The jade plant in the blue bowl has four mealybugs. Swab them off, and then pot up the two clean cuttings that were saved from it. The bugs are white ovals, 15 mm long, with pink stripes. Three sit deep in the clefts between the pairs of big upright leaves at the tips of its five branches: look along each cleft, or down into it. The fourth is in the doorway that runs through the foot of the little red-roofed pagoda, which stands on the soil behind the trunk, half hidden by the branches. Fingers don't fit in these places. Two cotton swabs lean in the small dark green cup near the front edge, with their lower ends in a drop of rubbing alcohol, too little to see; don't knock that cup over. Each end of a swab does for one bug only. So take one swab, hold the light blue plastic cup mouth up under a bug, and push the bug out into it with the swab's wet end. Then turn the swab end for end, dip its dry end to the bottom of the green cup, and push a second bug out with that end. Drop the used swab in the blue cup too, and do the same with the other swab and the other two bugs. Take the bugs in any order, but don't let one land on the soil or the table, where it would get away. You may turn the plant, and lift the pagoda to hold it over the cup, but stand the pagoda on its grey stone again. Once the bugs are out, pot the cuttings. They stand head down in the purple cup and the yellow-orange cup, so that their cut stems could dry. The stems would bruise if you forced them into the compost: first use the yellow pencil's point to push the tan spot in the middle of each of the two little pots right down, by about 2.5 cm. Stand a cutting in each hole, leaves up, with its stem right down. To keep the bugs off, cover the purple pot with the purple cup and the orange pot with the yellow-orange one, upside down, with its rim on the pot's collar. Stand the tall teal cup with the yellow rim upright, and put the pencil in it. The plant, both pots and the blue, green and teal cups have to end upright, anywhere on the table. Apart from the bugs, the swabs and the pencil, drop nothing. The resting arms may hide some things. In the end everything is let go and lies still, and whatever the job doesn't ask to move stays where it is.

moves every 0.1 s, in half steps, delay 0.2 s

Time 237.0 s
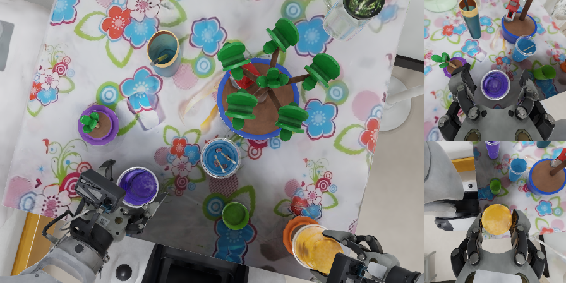C587 R550667214434570526536499593059e632583142 L478683244546549574586495449095e380610195

R504502499 L493514495
R504502499 L495514495
L497514492
L496516490500502502500
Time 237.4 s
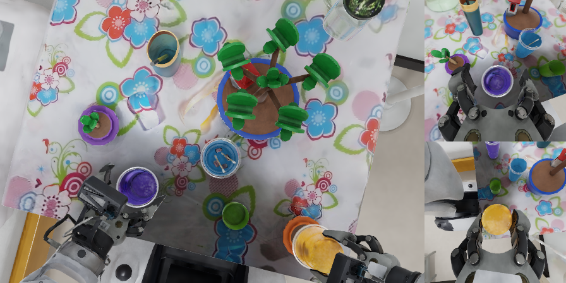C587 R550667214434570526536499593059e632583142 L476686243544549575587499450095e380612191

L498514490e504506475
L499510492e504506473
L495508495
L498506498
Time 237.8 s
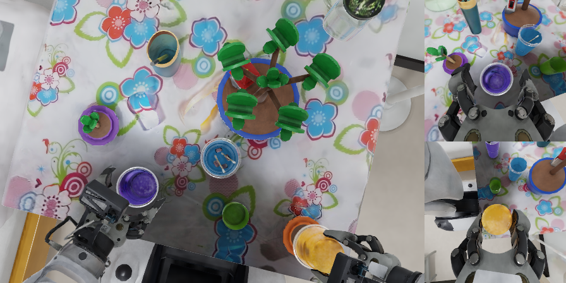C587 R551667214434570526536499593059e632583142 L476688242545549575586499449095e381613189

L498504500
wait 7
R500506500500500498500 L500508498
R500512500 L500516500
R500526502499500496500 L500528502
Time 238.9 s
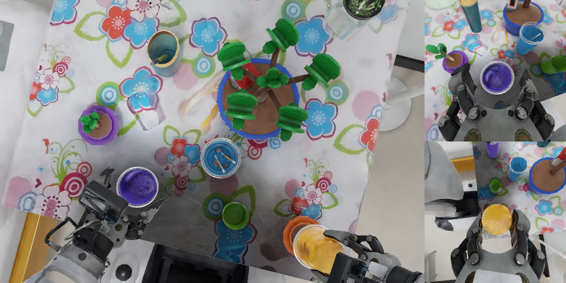C587 R551667214434571526536499593059e632583143 L476689242544550575586500449095e381614187

R500538502499502494500 L502534502
R496548503 L500542500e519528470
R494554501500500498500 L502544502e521530468
R496536501 L498530502
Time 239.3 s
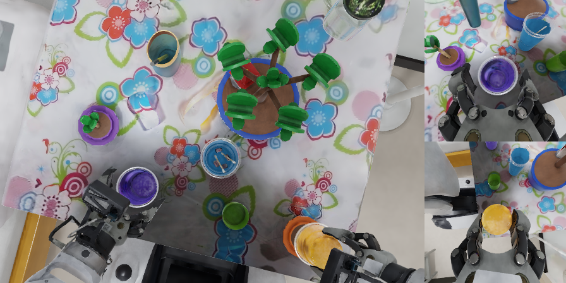C587 R552673215437573526536498593059e632586144 L476695242545550574586499449095e383616186

R494528499 L498518502
R496530501 L503512504
R496532501 L502512502
R496526501 L502506502
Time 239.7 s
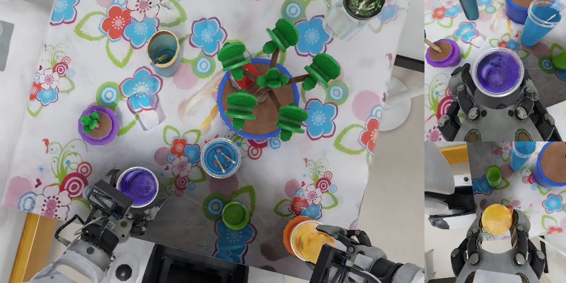C587 R552681214438574526536497593059e632591147 L475701242544550574586499449095e386620182

R496520501
R496516501 L502500502
R496514503
R496514503
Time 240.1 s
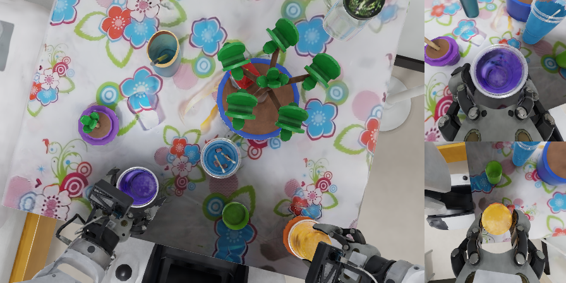C587 R552686214438574526536498593059e632595148 L475703242544550574586500449095e386621181

R496514503 L504498501
R498512500 L504498501
R504512499
R500508500 Le504502489
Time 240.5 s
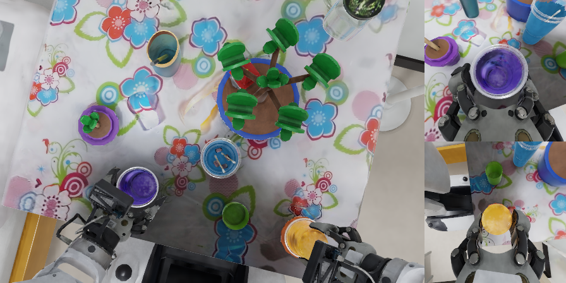C587 R551688214437573526536498593059e632596149 L475703242544550575586499449095e387621181

R498504502500500500520 L502498500500500502494e504502489
R498504502500500500520 L498502500500498502494
R498502500500500500514 L500498500500498500488
L500498500500500500488
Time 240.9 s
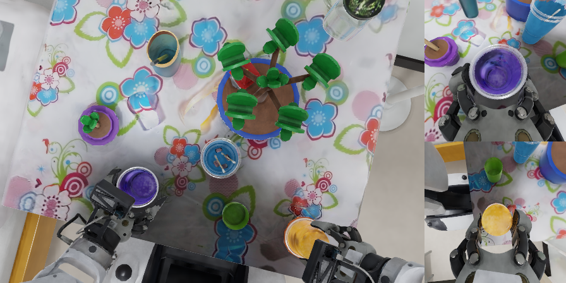C587 R552690214438574526536498593076e632597149 L476703242544550575586500449091e387621180

L500498500500500500488
L500498502500500500488
L500498502500500500488
L500498500500500500488
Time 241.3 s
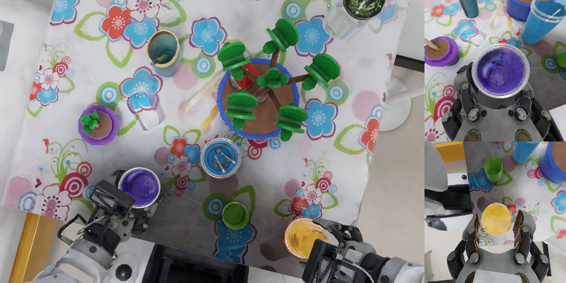C587 R551690214438574526536498593077e632597149 L476703242544550575586500449077e387621180

L500498500500500500494
L500498500500500500494
L500498500500500500494
L500498500500500500504
